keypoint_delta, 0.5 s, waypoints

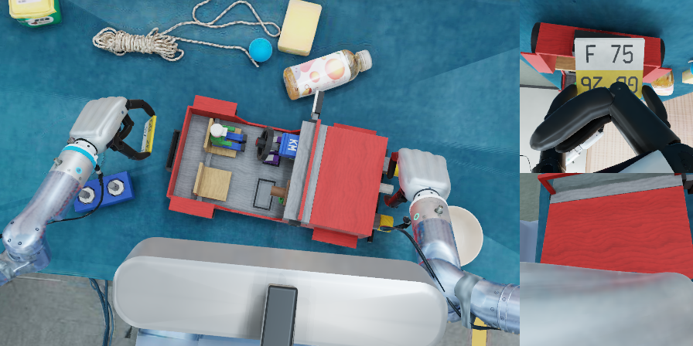R 234 969 141, -60 80 -7, 17 21 96, 32, tips -32 97 114, -52 121 134, -53 87 95, -55 85 65, -70 83 53. L -207 972 237, 80 59 -10, 8 6 99, 69, tips 27 89 130, 44 143 141, 38 76 82, 48 74 63, 62 70 51. Camera 1112, 0 99 17, 100 0 0

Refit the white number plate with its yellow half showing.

R501500500500501505498499496 L506513496531433444532442534t500500500i500500500
